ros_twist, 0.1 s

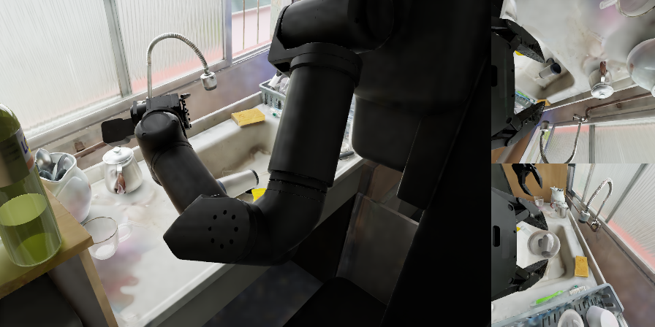R 430 -210 324, 43 54 -73, -8 -78 -62, 76. L 399 233 295, 48 -45 -75, 66 -37 65, 95. Camera -278 683 817, 57 -58 -58, -71 -70 0

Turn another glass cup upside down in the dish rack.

right_twist: {linear: {x: -0.032, y: -0.231, z: -0.063}, angular: {x: -0.54, y: 0.21, z: -0.38}}
right_gripper: {position: 0.035}
left_twist: {linear: {x: -0.030, y: 0.178, z: -0.039}, angular: {x: 0.88, y: 0.04, z: 0.20}}
left_gripper: {position: 0.095}
